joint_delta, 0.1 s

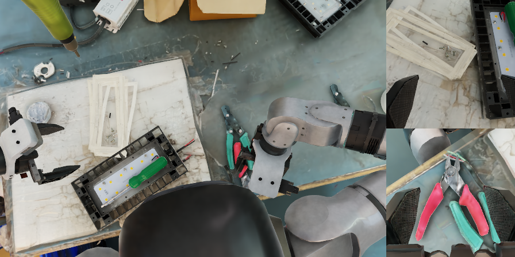R joints -53 -85 65 -38 10 -10 72, 98 -129 51, -41 23 -88, 51 86 -1, 58. L joints -46 100 -64 7 -62 -10 -69, 229 214 93, 12 -73 -68, -96 -27 11, 82. Camera 93 0 663, 20 -5 -98, -23 -97 0

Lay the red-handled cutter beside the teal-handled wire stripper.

R539455501555544438462475 L500500500500500500500501
